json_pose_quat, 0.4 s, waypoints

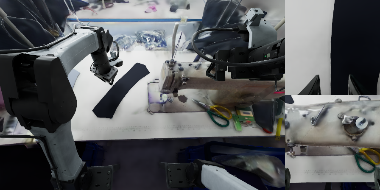R 269 -250 306, 45 1 -89, 0 -100 -1, 98. L 406 146 73, -2 2 -100, -52 -85 -1, 34. Camera 64 -1 561, 47 -3 -88, -3 -100 2
{"right": {"position": [0.269, -0.250, 0.306], "rotation": [0.005, -0.972, 0.004, -0.234], "gripper": 0.098}, "left": {"position": [0.406, 0.146, 0.073], "rotation": [0.007, -0.963, 0.269, 0.014], "gripper": 0.034}}

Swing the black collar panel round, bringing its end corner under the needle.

{"left": {"position": [0.411, 0.140, 0.056], "rotation": [0.011, -0.955, 0.293, 0.042]}}
